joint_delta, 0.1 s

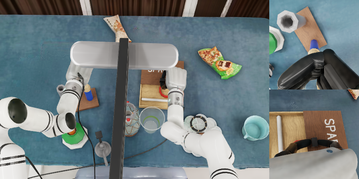R joints 65 -115 20 -40 -22 52 -30, 585 -133 35, 29 46 -84, 95 -20 23, 15, tips 2 103 114, -13 118 145, -18 70 92, -34 75 80, -51 77 69. L joints -90 -72 6 -97 -6 54 51, 511 171 158, 1 -3 -100, 97 -24 1, 40, tips -1 94 123, 16 130 147, 20 69 88, 37 74 78, 53 77 69. Camera 7 -18 1209, 42 0 -91, 0 -100 0

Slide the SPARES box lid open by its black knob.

R509492503534498477508492t500500500 L500500500500500500500507t500500499i500499500
